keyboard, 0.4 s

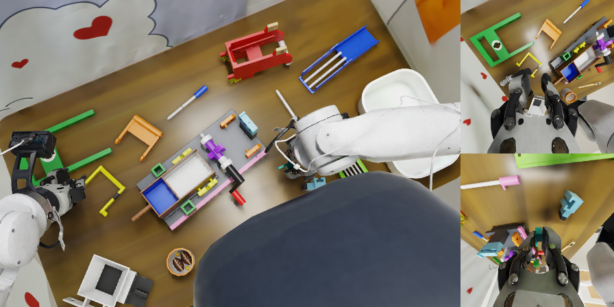R 141 944 186, -7 100 5, 42 8 -90, 12. L -299 829 127, 12 88 47, 99 -14 0, 19. Camera 1030, 0 98 21, 100 0 0

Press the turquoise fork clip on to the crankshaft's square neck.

R> a7 r39 w1 i4 q15 j4 x12 L> x1
